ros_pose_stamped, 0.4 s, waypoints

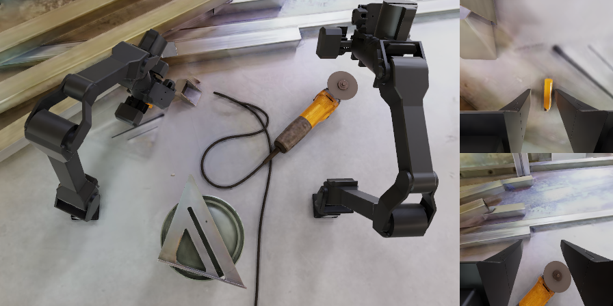R 354 -302 274, 75 1 -66, 3 -100 2, 50. L 291 175 13, 4 -2 -100, -90 43 -4, 33. Camera -115 53 966, 26 -11 -96, -2 -99 11
right_pose: {position: {x: 0.3542, y: -0.3023, z: 0.2743}, orientation: {x: 0.911, y: 0.017, z: 0.413, w: 0.003}}
right_gripper: {position: 0.0501}
left_pose: {position: {x: 0.2906, y: 0.1746, z: 0.0129}, orientation: {x: -0.535, y: 0.845, z: -0.017, w: 0.012}}
left_gripper: {position: 0.0332}

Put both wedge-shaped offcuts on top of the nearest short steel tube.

right_pose: {position: {x: 0.3383, y: -0.2183, z: 0.2261}, orientation: {x: 0.923, y: 0.147, z: 0.354, w: -0.046}}
right_gripper: {position: 0.0278}
left_pose: {position: {x: 0.2731, y: 0.1772, z: 0.0768}, orientation: {x: -0.556, y: 0.831, z: -0.009, w: 0.008}}
left_gripper: {position: 0.0401}
